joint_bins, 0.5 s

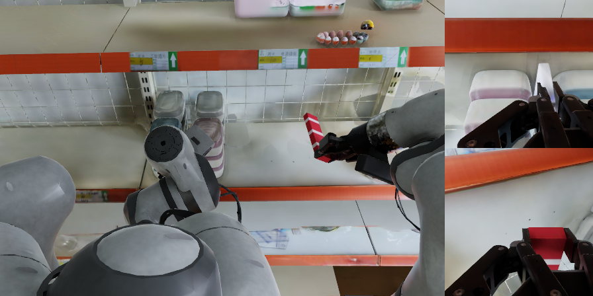R joints 104 -30 -128 -163 -64 199 35, 411 -238 96, 40 51 -76, -12 85 51, 39. L joints 44 -71 -115 -153 -121 151 28, 386 126 52, 58 3 -82, -4 100 0, 9. Camera -242 -8 706, 74 4 -67, 4 -100 -2

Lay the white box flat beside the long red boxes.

191 164 84 119 192 138 83 1 91 150 123 107 133 149 104 0
